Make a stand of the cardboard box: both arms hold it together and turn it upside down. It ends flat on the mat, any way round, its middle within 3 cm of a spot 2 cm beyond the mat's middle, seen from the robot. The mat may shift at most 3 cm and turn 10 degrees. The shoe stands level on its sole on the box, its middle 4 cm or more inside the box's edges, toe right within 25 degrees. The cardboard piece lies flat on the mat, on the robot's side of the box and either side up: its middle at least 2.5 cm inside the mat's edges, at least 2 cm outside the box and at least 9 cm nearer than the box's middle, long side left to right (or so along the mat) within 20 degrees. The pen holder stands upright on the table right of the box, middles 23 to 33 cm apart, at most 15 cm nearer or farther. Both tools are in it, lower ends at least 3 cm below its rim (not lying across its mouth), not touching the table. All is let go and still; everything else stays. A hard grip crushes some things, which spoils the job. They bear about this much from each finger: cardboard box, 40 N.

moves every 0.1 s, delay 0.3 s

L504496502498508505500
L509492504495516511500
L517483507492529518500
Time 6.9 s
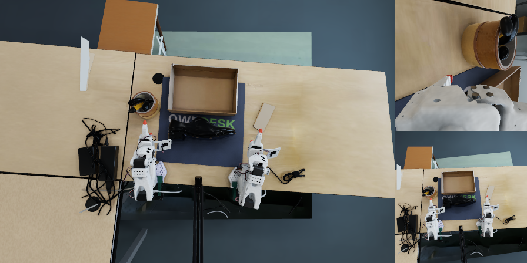C583 R560658266518572567500568427115 L454657272498571571488570430115

L523478509490539523500
L525478508490542523500
L526480506491544523500
L526483505494545522500
L525487504495545520500
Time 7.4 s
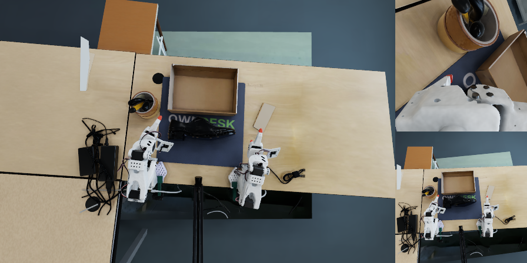C583 R560658266518572567500568427115 L461650276505580560439550439115

L525491503497545519500
L525493502499546518500
L524496501500547517500
L524499500501547516500
L525502499502547515500
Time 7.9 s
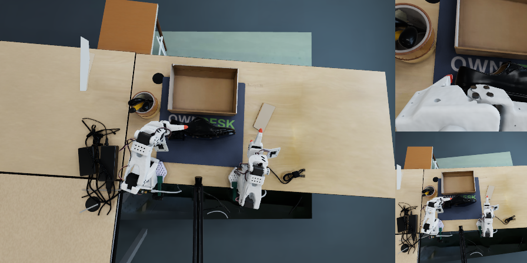C583 R560658266518572567500568427115 L474644279513590542401511508115

L525503498502548515500
L523508498500548515500
L523513499500547515500
L517520502497536513500
L510524504495525511500
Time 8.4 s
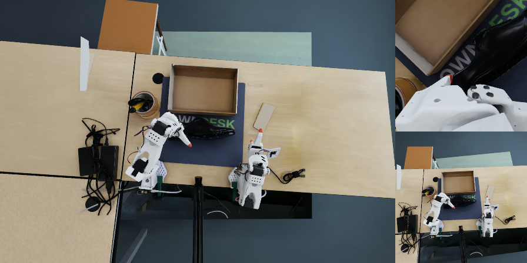C583 R560658266518572567500568427115 L487645279517594530445484582115

L505515501496514506500
L504503499499504501500
L504499499
L503500498
L502500498
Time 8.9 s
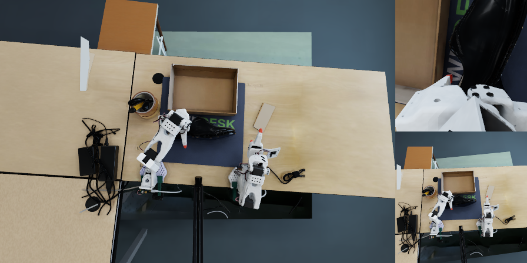C583 R560658266518572567500568427115 L492653280511598518491483598115

L503500498
L502500499
hold
hold
hold
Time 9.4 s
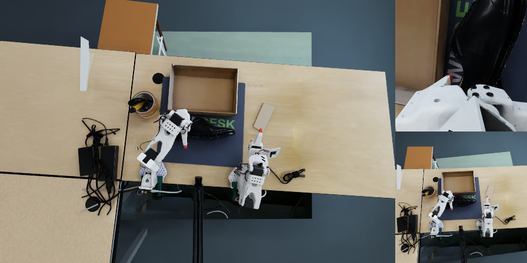C583 R560658266518572567500568427115 L492653279511598518492483598115

L500506498497501502500
L500511497494501504500
L500519498495500504500
L500524499497500502500
L499522498498500502500
L499516499
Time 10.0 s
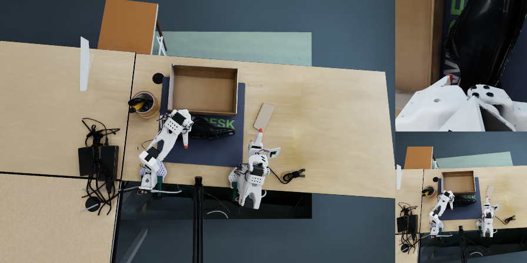C583 R560658266518572567500568427115 L492657279508599513494487599115

L500505495
L500496491
L500489485499499500500
L500484481
L500485477500499499492
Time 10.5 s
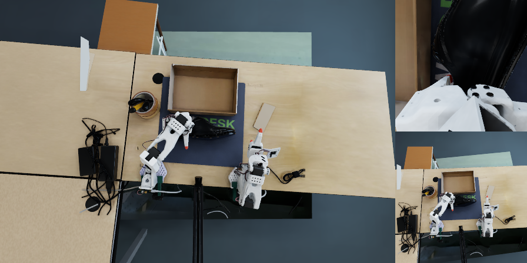C583 R560658266518572567500568427115 L493664277506599509496491599115

L501487477500499499492
L500490475498500500480
L500492474498500500484
L499494474499499499469
L499497476499499499477
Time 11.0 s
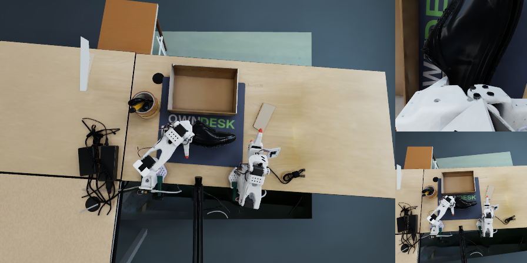C583 R560658266518572567500568427115 L494657267508599509496491600106

L499500488499497499486
L499502490499497500476
L499503489499498499478
L499503490500498499486
L500503491
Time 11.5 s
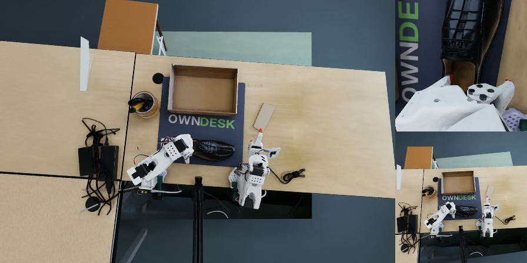C583 R560658266518572567500568427115 L494655255508600506498494600068

L500502492
L500501494500499499489
L500501494500499499489
L500502494500498499493
L500502494
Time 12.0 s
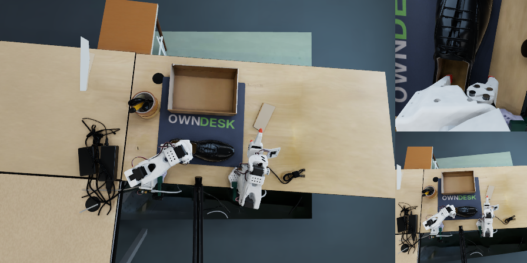C583 R560658266518572567500568427115 L494656250508600505497495600049

L500500497
hold
hold
hold
L501502500500503500494
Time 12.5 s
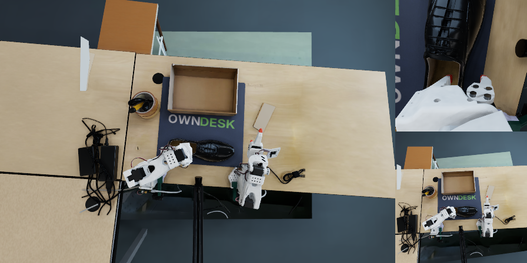C583 R560658266518572567500568427115 L494657248508600505497496600040

L502505499500508500494
L502506497500510501474
L501507497500510501477
L501507497500509501486
L500505497500506501484
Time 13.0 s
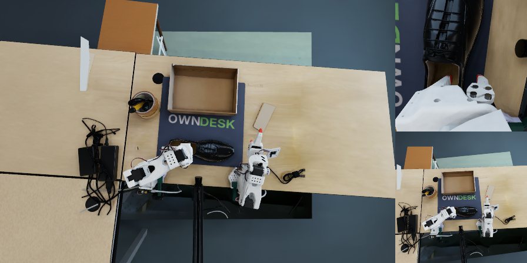C583 R560658266518572567500568427115 L495657247510599505501495600031

L499504497500503501486
L499502501500500500494
L499502501500500501494
L499502501500500501494
L499502501
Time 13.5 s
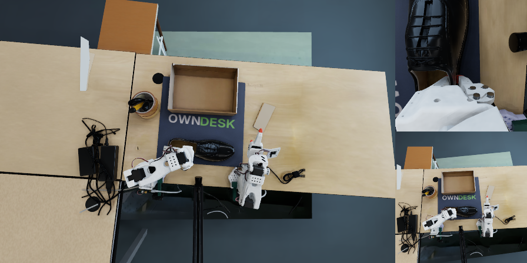C583 R560658266518572567500568427115 L495659245509599504513495599006

L499502501
L500502502
L500502502
L499501501
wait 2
L500495501
L500488501
L500477500501500497494
L502467498503500492494
L505476485502496491494
L505488472500493493494
L502505478499497498494
L501515491500499498494
L503511498501498496494
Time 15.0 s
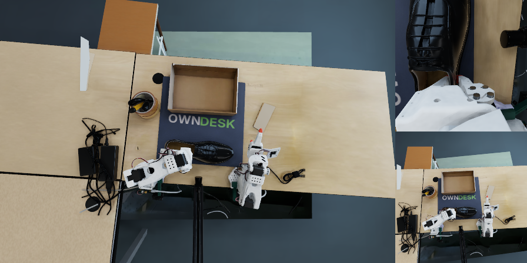C583 R560658266518572567500568427115 L493654241505600502509497600006

L504507499501499496495
L503503499
L503501499
L502501498500499499524
L502501499500499499524
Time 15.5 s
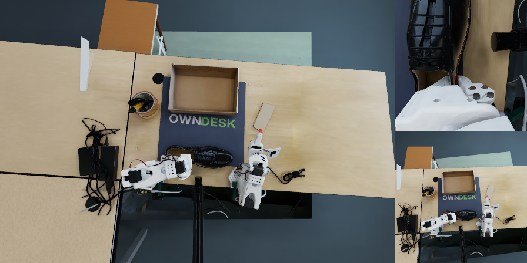C583 R560658266518572567500568427115 L493659237508600502508497600005

L499500498500500501519
L500499498500499501505
L500499498
hold
hold
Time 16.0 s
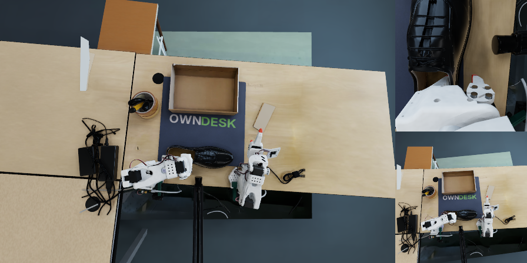C583 R560658266518572567500568427115 L494659237510600502507497600028

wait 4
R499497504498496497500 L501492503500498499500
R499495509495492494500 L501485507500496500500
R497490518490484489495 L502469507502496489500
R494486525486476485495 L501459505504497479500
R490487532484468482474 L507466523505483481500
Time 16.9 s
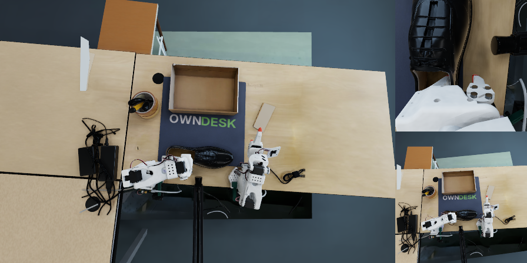C583 R560658266518573566504566425115 L494658237509600502506497600029

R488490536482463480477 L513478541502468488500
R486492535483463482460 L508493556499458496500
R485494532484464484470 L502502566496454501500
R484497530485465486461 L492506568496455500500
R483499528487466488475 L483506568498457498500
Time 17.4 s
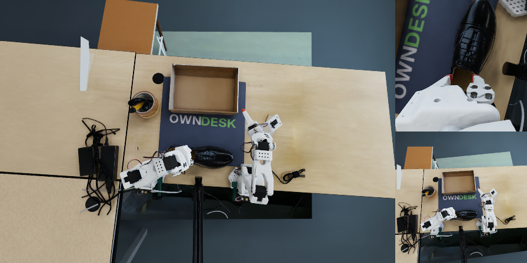C583 R555652282511584552563535430086 L498643250528595514473493596029

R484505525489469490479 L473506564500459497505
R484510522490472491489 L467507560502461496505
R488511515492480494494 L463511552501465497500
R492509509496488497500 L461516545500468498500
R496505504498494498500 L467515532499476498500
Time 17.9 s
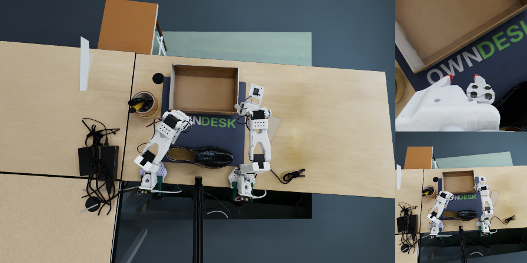C583 R547651296506593535598501478039 L490647284514596526412499548032

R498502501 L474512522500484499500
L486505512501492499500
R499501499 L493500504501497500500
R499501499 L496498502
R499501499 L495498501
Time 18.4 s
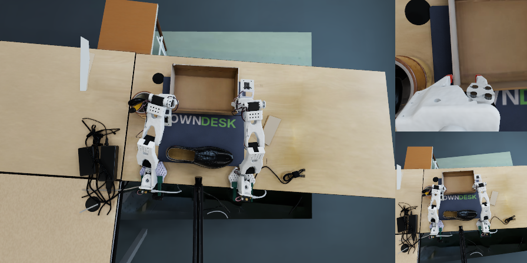C583 R545654300506595532600496493035 L476655302504596528400502508033

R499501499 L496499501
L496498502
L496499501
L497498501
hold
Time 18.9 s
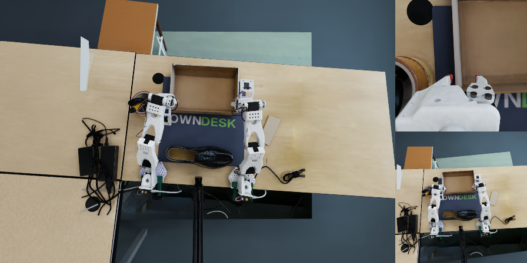C583 R545654300506595531600496494035 L475655302504596528400502507033

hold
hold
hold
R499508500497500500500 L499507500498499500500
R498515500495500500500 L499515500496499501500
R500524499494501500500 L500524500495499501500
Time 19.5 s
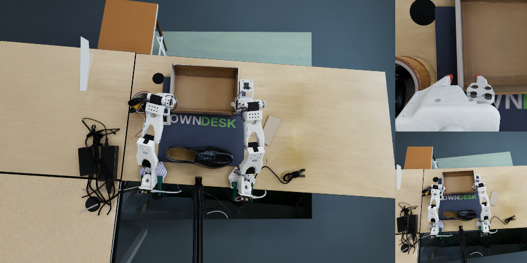C583 R544654300506595531600496494035 L474655302504596528400502506033

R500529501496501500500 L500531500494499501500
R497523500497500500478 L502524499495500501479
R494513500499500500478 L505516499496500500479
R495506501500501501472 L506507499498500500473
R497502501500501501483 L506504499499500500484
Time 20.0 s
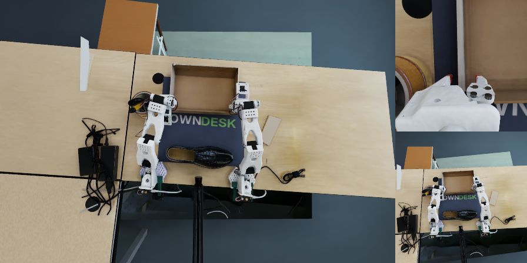C583 R544664299506597522600495496031 L474664303503597523400501505030

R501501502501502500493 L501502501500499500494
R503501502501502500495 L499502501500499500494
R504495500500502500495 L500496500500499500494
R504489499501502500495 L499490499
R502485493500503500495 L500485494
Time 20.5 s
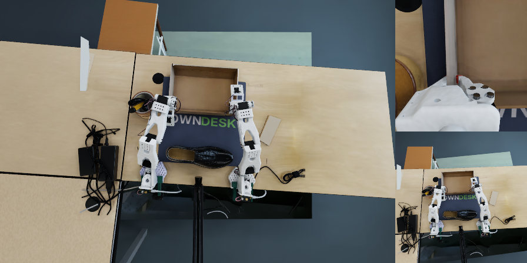C583 R540667298505598521600495499005 L476666302503598520400501506005

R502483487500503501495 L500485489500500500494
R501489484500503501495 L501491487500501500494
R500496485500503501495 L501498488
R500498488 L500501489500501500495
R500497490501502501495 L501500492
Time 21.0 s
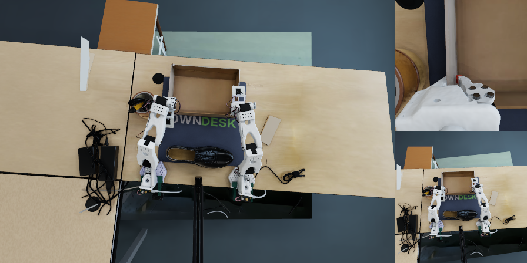C583 R540662294505598519600495498005 L476662298503598519400501506005

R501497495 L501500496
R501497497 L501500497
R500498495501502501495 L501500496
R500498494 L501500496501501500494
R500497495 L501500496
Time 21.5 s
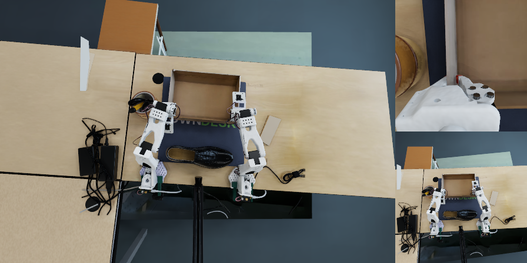C583 R540662288505598517600495496005 L476662293503598517400501508005

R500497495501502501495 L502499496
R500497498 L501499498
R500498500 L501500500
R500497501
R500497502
